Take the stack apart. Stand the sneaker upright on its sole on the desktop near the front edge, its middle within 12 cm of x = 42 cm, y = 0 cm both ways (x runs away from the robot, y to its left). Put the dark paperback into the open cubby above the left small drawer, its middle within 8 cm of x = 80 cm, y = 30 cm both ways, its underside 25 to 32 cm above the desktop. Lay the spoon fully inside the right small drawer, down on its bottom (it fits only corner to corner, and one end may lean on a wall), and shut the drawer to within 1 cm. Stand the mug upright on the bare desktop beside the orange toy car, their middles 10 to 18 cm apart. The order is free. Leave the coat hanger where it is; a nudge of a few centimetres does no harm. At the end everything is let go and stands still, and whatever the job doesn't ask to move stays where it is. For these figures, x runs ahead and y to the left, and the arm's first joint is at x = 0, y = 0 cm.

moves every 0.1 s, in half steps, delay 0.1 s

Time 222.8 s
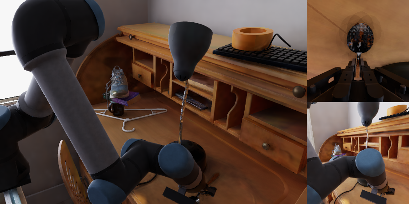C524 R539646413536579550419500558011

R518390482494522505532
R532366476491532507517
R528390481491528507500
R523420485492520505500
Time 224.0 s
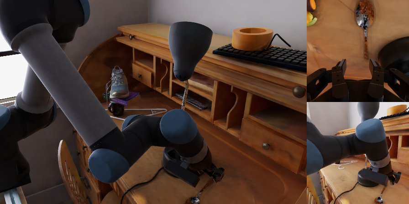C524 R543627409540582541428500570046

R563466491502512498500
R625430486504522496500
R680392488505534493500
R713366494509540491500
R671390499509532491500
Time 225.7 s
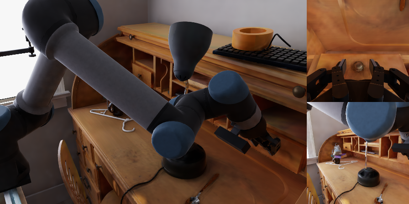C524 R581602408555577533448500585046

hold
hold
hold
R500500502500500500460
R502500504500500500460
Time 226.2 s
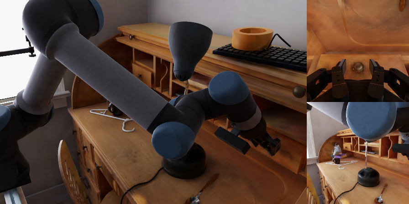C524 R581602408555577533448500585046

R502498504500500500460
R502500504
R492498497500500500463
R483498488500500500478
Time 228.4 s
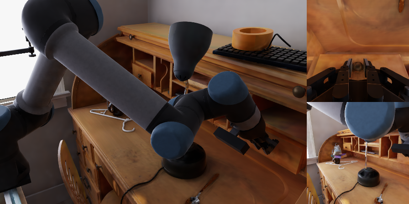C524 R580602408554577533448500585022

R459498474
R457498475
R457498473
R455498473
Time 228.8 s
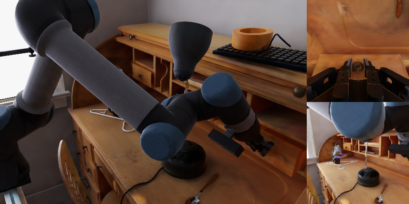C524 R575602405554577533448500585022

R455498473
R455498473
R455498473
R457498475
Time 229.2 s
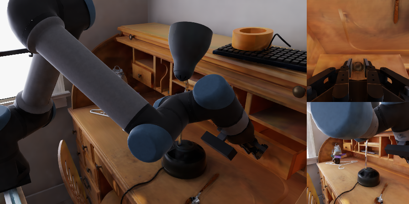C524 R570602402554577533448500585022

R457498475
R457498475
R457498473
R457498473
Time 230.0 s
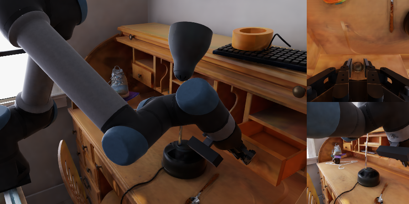C524 R561602396554577533448500585022

R468498481
R470498483
R474498485
R476498487
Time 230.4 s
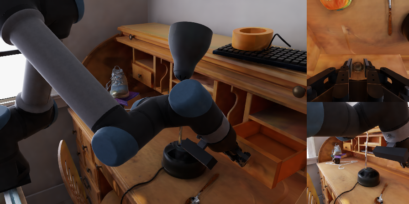C524 R557602394554577533448500585022

R478498486
R479498488
R481498488
R483498490
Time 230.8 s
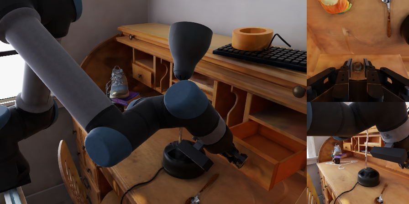C524 R555602393554577533448500585022

R483498492
R485498492
R485498492
R487498493
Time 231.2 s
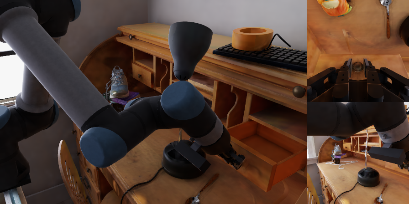C524 R553602392554577533448500585022

R487498493
R489498495
R489498495
R489498495
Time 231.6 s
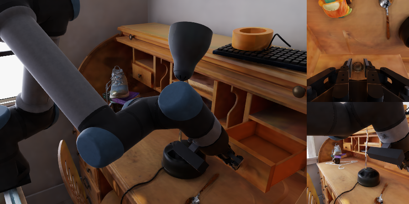C524 R552602391554577533448500585022

R489498495
R489498495
R489498495
R489498495
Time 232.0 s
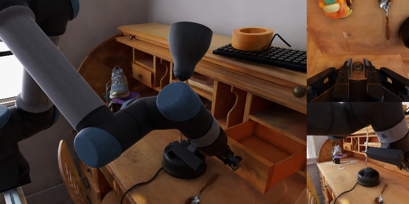C524 R551602391554577533448500585022

R489498495
R489498495
R492498497
R494498497
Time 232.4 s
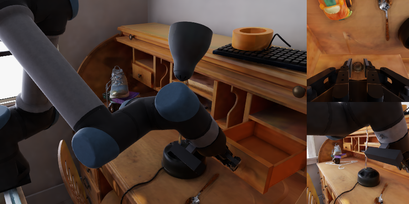C524 R550602390554577533448500585022

R496498498
R496498498
hold
hold
hold
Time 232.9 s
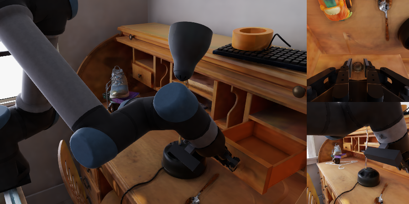C524 R550602390554577533448500585022

hold
hold
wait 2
R502498502500500500516
R502498502500500500516
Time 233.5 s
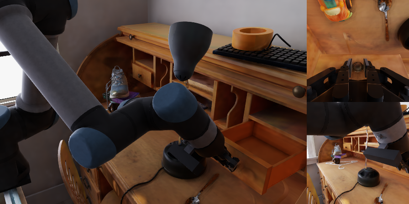C524 R549602389554577533448500585022

R476478487500500500516
R450458471500500500516
R421438459506504495508
R400424451513510492500
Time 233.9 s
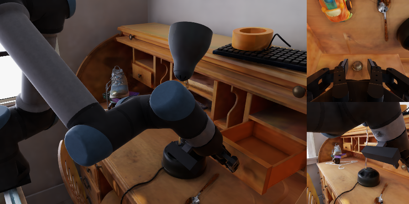C524 R547600388555577533448500585038

R417440461513510492500
R441458472509508495500
R466476486506504495500
R485490494
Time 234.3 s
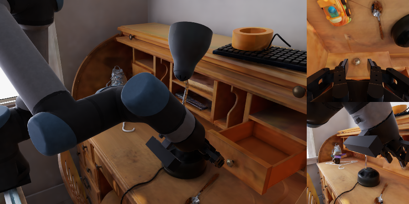C524 R537592383558574535451498587038

R494496497
hold
hold
R510528515500494502500
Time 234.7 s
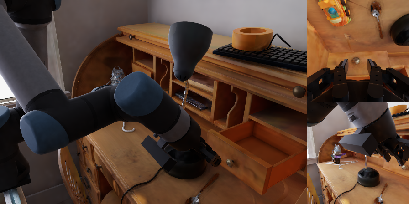C524 R536591383559573535451497587038

R529598559496478502500
R548688621494456503500
R543674616494458503500
R540732662494446503500
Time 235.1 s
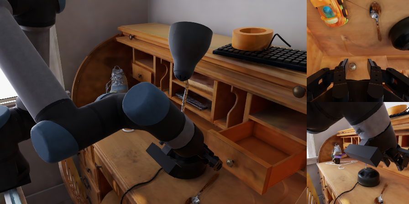C524 R538600388556573539445498583038

R525680628494458503500
R515704651494452501500
R504682638496458500500
R500640607496468500500
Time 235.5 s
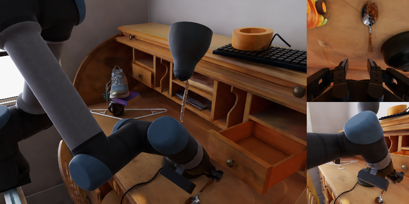C524 R542624405547575547429499571038

R498596573498478500500
R497556543498488502500
R499530524500494502500
R500518514
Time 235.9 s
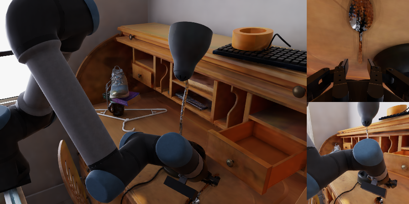C524 R542637415542575551422500563038

R499512508
R501508506
R502504502
hold
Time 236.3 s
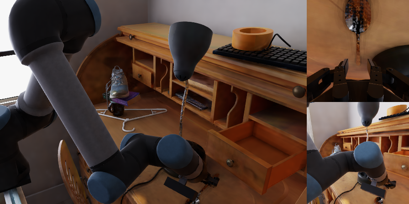C524 R542639416541575552422499562038

hold
R502496498
R502496498
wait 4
R505514506
R514546521
R519562528
R517558526
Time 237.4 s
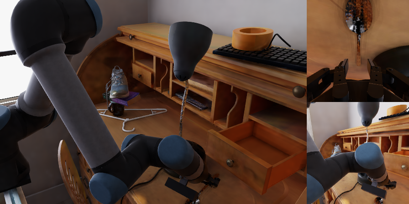C524 R543640417541575552422500562038

R512544521
R506528513
R503516508
R500508504
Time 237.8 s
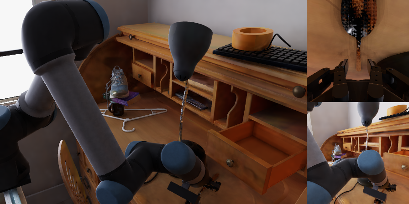C524 R545646419541575552422500562038

hold
hold
R498496498
R498496498
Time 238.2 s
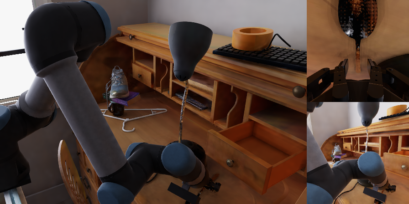C524 R545647420541575552422499562038

R498496498
R498496498
R500496498
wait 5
R500500500500500500462
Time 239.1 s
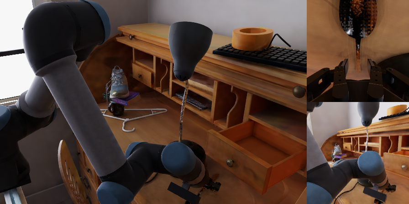C524 R545646420541575552422500562038

R500500500500500500462
R500500500500500500462
hold
R500500500500500500471
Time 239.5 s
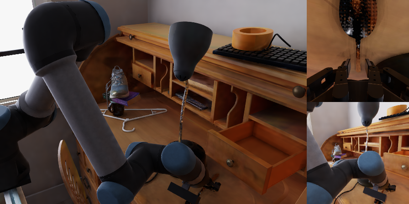C524 R545646420541575552422500562022

R500500500500500500486
R484474482498496498491
R468448465494492499491
R454418435490484499491
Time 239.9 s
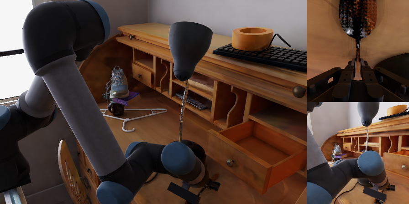C524 R544646419540576552421500562009

R444396412486478500491
R438382396482472498491
R435374387480468498491
R450400411484474498491
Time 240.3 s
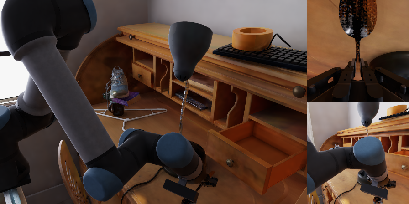C524 R538635410537578551417503555009

R451398407484474498491
R451394405484474498491
R454376398481474496491
R460360396479474494491
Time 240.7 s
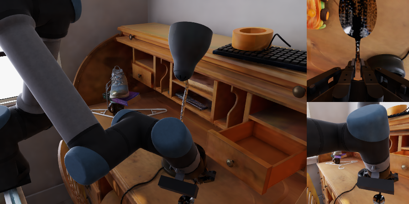C524 R532622398532581549411507545009

R471386421483480496491
R488374431485484492491
R501364439487488489491
R518346448488492485491
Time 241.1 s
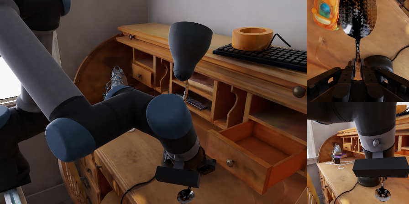C524 R528607388529584546408512536009

R531330452488496481491
R528364465492498485491
R531366470492498483491
R533366472492500483491
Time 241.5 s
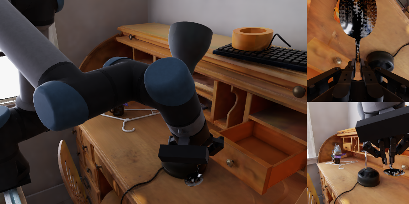C524 R530590382533584543408519533009

R528396479494500487491
R521424486495500491491
R513454490
R508474495
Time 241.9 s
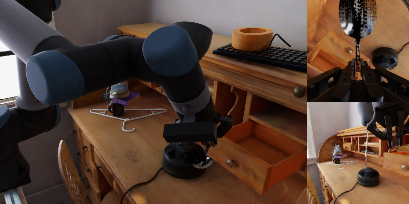C524 R533578380538583541409525533009

R504486498
R504490498
R502494498
R502496500
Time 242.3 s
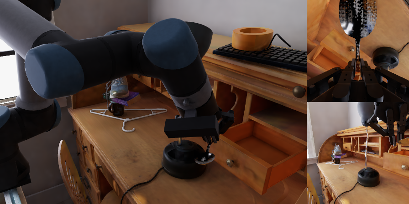C524 R534575379538583540409526532009

hold
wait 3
R526510513500496500491
R592530546496486496491
R672560601491476491491
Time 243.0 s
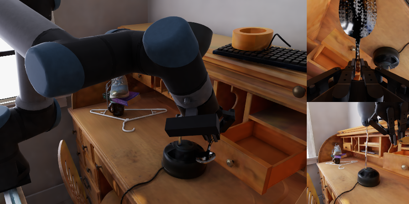C524 R535575380538583540409527532009

R740594664488466485491
R708584648488470487491
R652568618493478491491
R646574634493478491491
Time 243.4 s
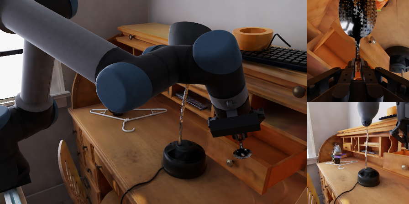C524 R558582393538583541408532520009

R623570627493480493491
R596558602495484494491
R565542573498490496491
R537528542498494498491
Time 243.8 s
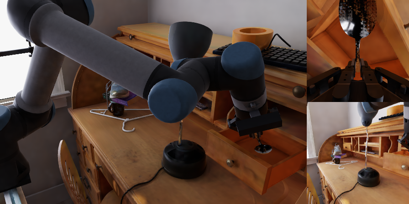C524 R572589407537583542407536512009

R519518522
R509514511
R505510506
R502508504
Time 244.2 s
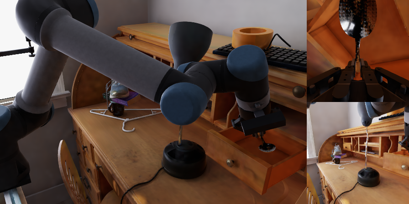C524 R576591411537583542408537510009

R500506500
hold
hold
hold
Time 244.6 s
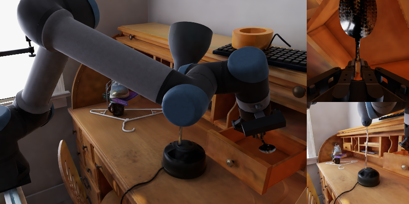C524 R576592411537583542407537510009

R500504498502502504491
R504516498510504515491
R506530497519506528491
R508542497529508541491
R508548495534512549491
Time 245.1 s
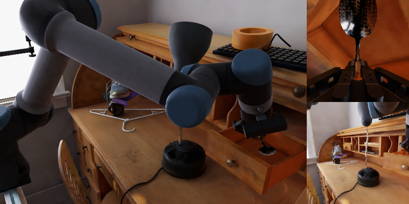C524 R576594411533583544406531512009

R506546497536512550491
R502536498529510543491
R500524498521508530491
R500512498512506519491
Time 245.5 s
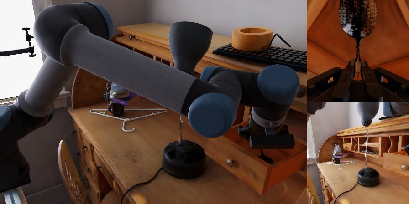C524 R577600411519582554402510519009

R500506498507504509491
R500502496505502506491
hold
hold
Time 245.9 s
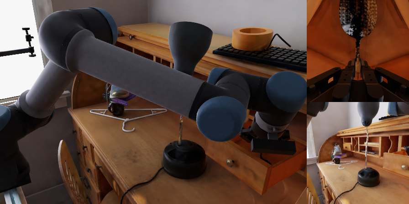C524 R577601411515581557402504521009

hold
hold
hold
hold
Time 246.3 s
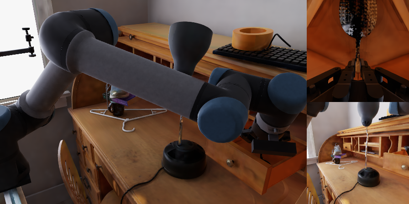C524 R577601411515580558402503521009

hold
R500498502498500498514
R500498502498500498513
R496472498496500486513
R491444495495498474513
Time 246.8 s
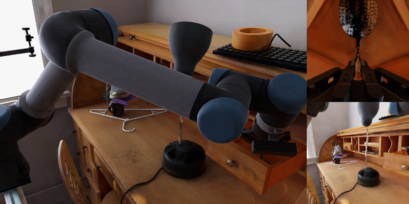C524 R577601411515580558402503521010

R474422487493510475512
R457408479494520479500
R451420475495528491500
R451436477498530500500
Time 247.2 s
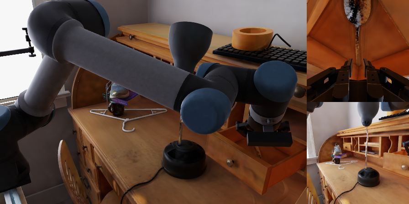C524 R574592409526580554404514525022

R453452479499530508500
R455462479499530512500
R466472484501524510500
R451464475501534510500
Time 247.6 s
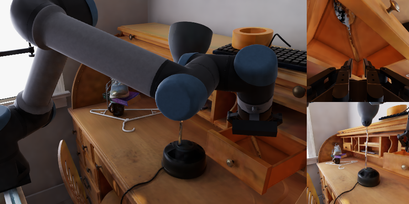C524 R569587407530581551407512535022

R438454469501542508500
R421438457500550498500
R408424450501556488500
R401414443499558476500
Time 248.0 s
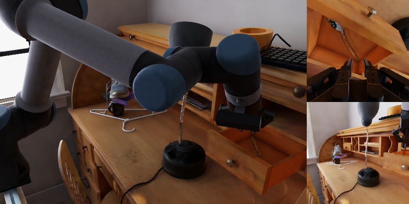C524 R563582403535581546414509550022

R397408441499560470500
R399410441498558468500
R401412443498556468500
R425434458499542476500
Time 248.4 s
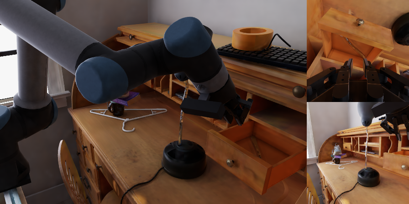C524 R551572396554577534430518569022

R449454474500528482500
R470474485499516490500
R485486494499508494500
R492492497
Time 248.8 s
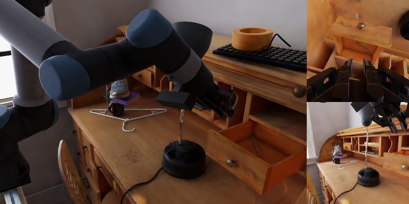C524 R544565392564572526442524578022

R496496498
hold
hold
hold
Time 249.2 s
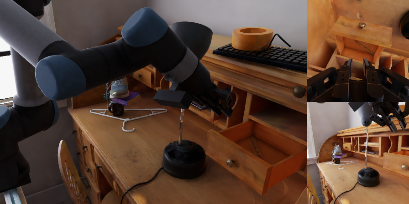C524 R543564392566571525443525578022

R508570513513504511500
R509698545535512526500
R503760566546518533500
R501732562542516530500
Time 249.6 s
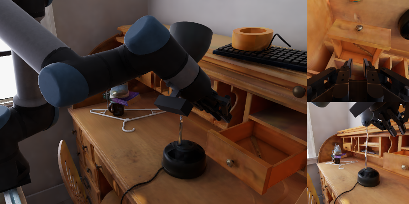C524 R544572393564572527444519581022

R497666549531510521500
R495598531517506512500
R498550518509502507500
R499526512504500504500
